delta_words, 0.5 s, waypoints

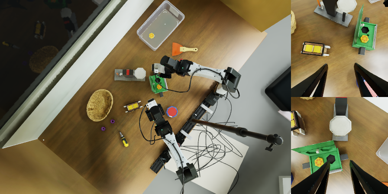R 87 1277 235, -54 84 -1, 0 1 100, 43. L 43 1276 10, -25 82 51, 90 0 45, 57. Camera 1424, 0 100 6, 100 0 0

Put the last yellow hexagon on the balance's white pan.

R right 9 up 30 near 68 tipaway 1 ccw 10 tipleft 6 close 1 L tipaway 0 open 1
